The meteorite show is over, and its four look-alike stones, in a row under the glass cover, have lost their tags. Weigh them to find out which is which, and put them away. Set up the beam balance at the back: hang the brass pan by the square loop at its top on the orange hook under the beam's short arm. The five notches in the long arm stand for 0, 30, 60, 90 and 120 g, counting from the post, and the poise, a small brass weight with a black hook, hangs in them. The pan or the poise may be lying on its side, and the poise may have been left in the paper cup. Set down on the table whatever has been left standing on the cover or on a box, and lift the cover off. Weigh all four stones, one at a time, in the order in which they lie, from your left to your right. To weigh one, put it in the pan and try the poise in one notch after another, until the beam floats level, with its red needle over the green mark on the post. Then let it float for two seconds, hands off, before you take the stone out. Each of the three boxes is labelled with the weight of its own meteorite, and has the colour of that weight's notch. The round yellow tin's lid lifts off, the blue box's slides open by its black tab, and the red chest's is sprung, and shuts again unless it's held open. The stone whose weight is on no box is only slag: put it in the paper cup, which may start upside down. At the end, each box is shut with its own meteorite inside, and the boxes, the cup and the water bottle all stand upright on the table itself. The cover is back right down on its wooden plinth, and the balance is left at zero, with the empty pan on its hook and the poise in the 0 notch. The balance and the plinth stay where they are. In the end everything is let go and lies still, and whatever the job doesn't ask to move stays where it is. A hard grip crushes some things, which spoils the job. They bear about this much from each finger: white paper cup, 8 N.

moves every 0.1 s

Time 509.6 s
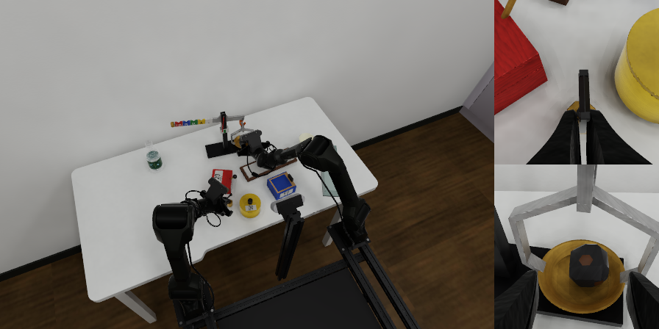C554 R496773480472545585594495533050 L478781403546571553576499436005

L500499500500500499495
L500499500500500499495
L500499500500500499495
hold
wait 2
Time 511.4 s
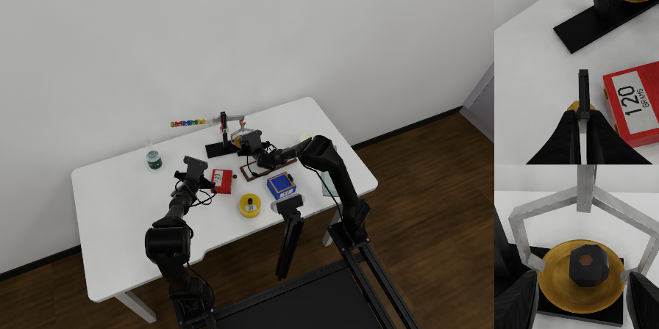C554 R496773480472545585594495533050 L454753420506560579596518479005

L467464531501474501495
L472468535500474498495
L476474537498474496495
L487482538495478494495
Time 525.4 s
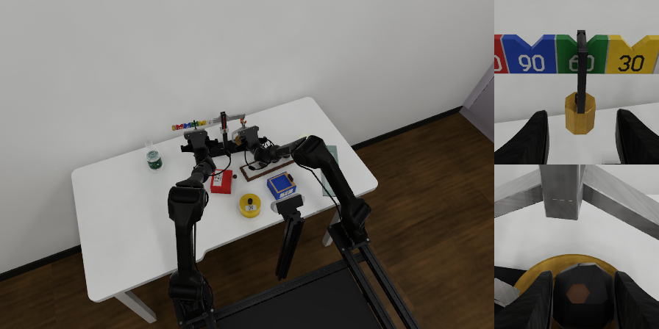C554 R494781493473544585594495533033 L451755468477528593597499524038

R500500500500500500490
R500500500500500500490
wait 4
R500493499
R500486499
R501481499
R502476499
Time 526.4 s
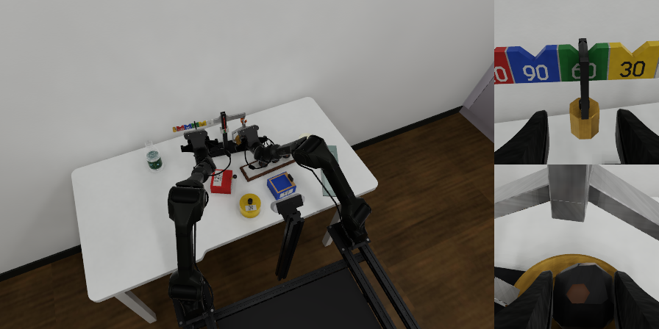C554 R494779493473545585594494533033 L451755468477528593597499524038

R502480499
R502487499
R507487486
R513482474
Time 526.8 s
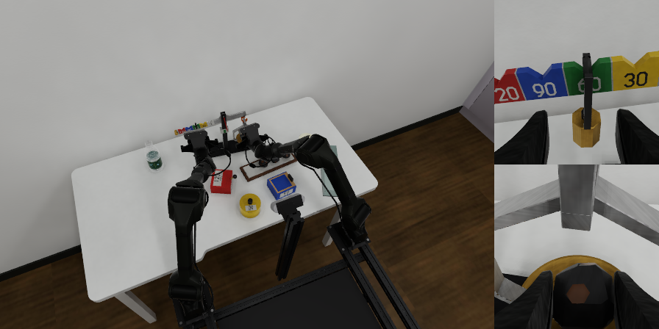C554 R496776491473546585594494533033 L451755468477528593597499524039

R510481476
R508474474499498503490
R509470470498495503490
R511471475493489503490
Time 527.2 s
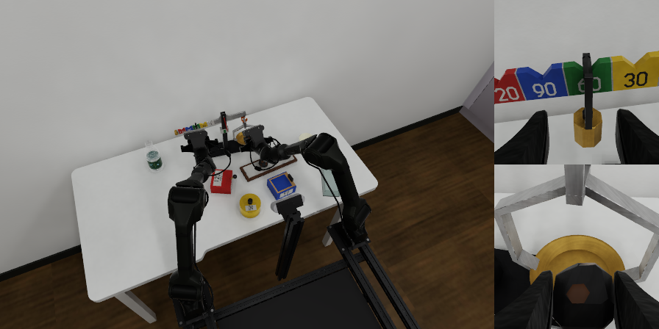C554 R499770482470548583593495537033 L451755468477528593597499524039

R509474483489484502490
R517482490485482498490
R530488495484484495490
R539491494483484492490
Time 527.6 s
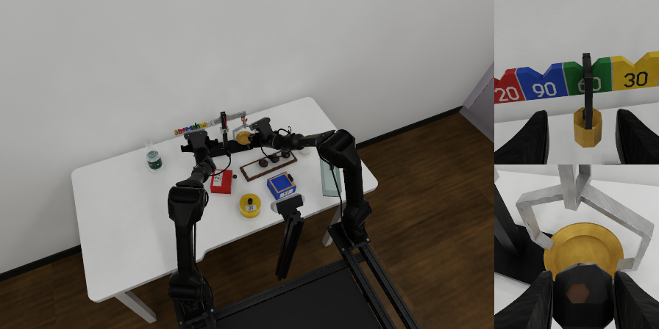C554 R505765479457561567585501553033 L451755468477528593597499524039

R543493491482485491490
R529493492488488494490
R528492493490492495490
R531492495491494493490
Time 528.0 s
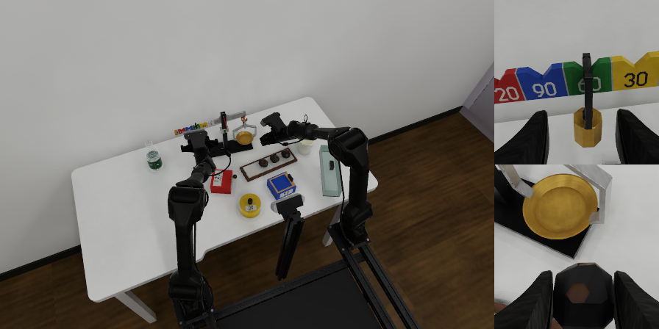C554 R516766477456575550578504563033 L451755468477528593597499524039

R534492495490494492490
R540493497490496490490
R542494497490498490490
R544495497490500489490
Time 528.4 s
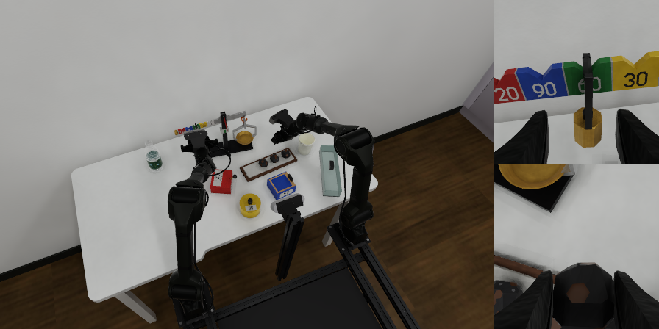C554 R529767476463585538575502566033 L451755468477528593597499524039

R545496498490501488490
R546496500490502488490
R546496500490503488490
R531496500493503492490
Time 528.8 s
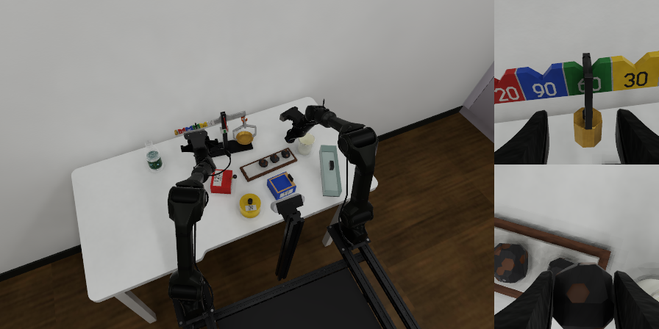C554 R544767476476593529576499565033 L451755468477528593597499524039

R529499502494503492490
R529501504494504492490
R530502504493504491490
R529503504493504492490
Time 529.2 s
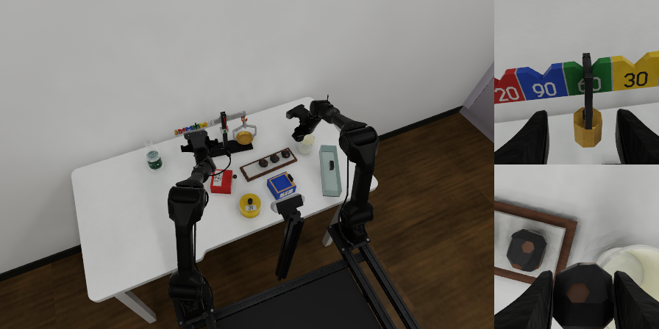C554 R553767478485596524578496563033 L451755468477528593597499524039

R521502502494503494490
R515503503496503496490
R511503504496503496490
R510503505497503497490
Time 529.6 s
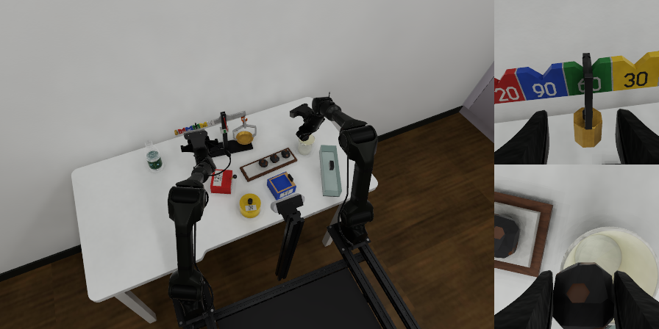C554 R559768479491598520579494561033 L451755468477528593597499524039

R509503504497503497490
R508503503497502498490
R507503503498502498490
R507503503498502498490
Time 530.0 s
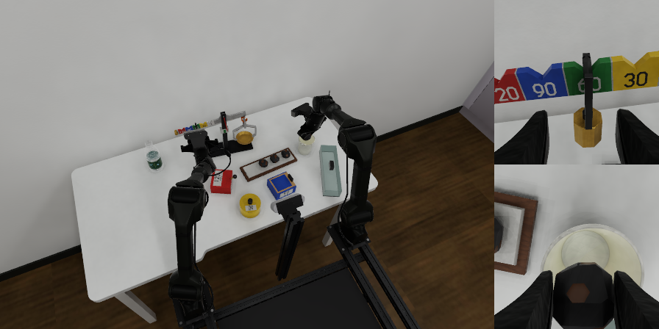C554 R561769481494598518579493560033 L451755468477528593597499524039

R506502503498502498490
R504501501
R502500500
hold
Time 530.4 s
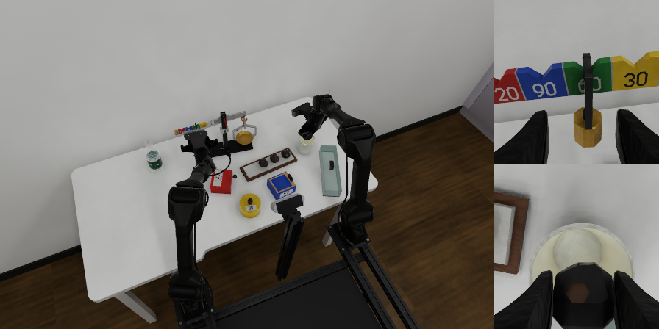C554 R562770482496598518580492560033 L451755468477528593597499524039

hold
hold
hold
R501508498
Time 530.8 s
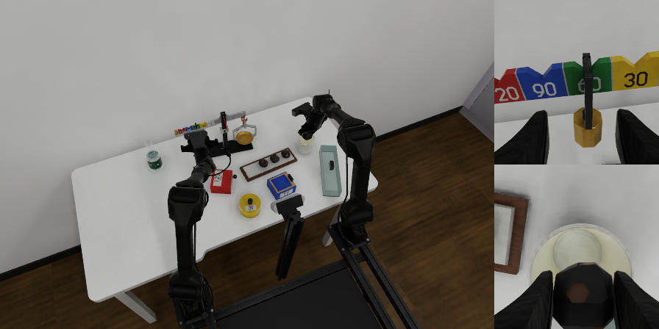C554 R562770482496598518580493559033 L451755468477528593597499524039

R501516499
R501519499
R500519500
R499516500
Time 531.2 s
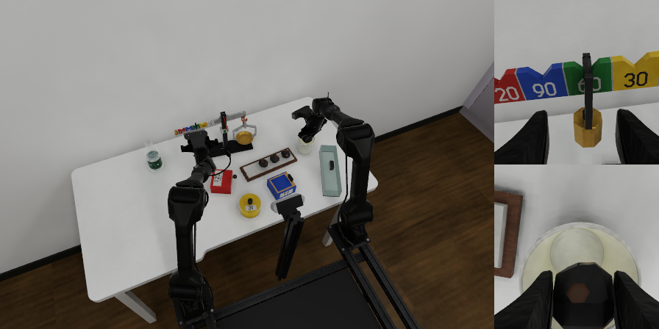C554 R563775481497599516580493559033 L451755468477528593597499524039

R498515501
R498515501
R498515500
R498511500
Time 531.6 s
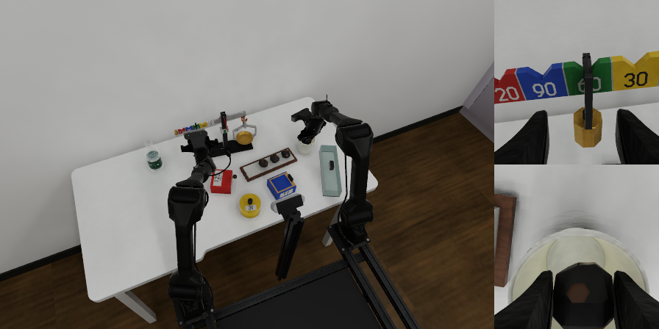C554 R563779482497599517581493559033 L451755468477528593597499524039

R499507499
R499504499500500501514
R499503499500500501505
R499502499
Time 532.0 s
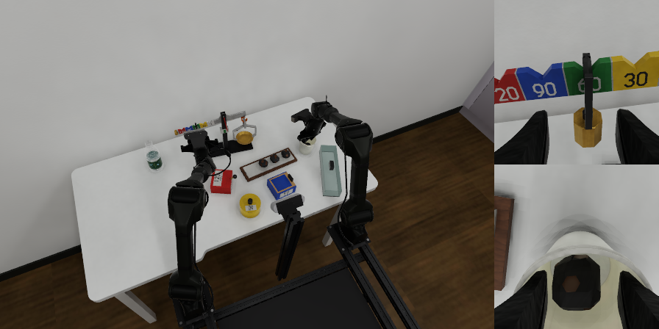C554 R563779482497598517581493559039 L451755468477528593597499524039

R499503498
R499503498
R499502498
R499502498
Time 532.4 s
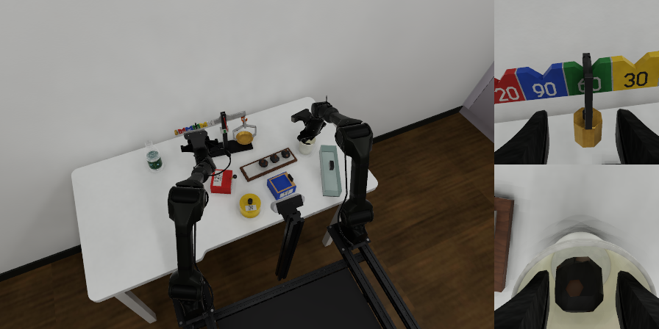C554 R563779482496598517581493558037 L451755468477528593597499524039

R500492497
R501481497
R497466492501499501500
R493451489503499502500
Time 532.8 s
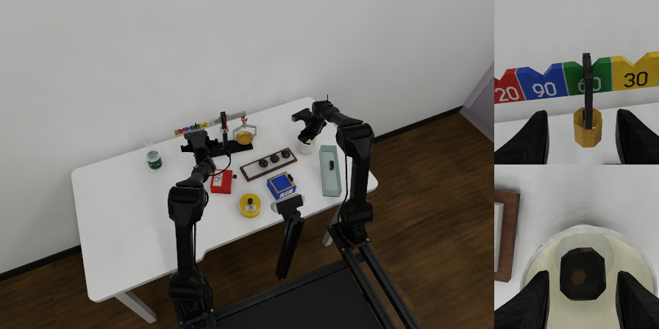C554 R563775481496599517581493559037 L451755468477528593597499524039

R480454487507498506514
R469465484509497509514
R460476481510496511507
R470484489508497508500
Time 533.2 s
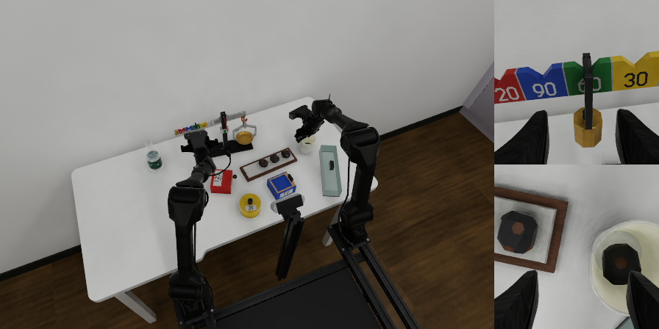C554 R555766475488597523580496560050 L451755468477528593597499524039

R468486492509498509500
R464488492510498510500
R457489489511498512500
R466489493509498509500
